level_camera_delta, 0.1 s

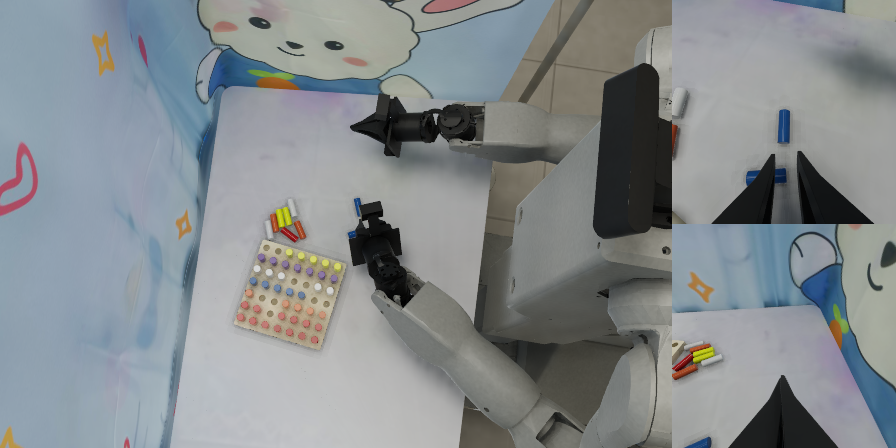R 43 1259 525, -91 40 15, 17 2 99, 0. L 64 1346 349, -18 64 75, 97 1 23, 18. Camera 1399, 0 97 25, 100 0 0

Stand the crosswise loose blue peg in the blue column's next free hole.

L498503504499499500499
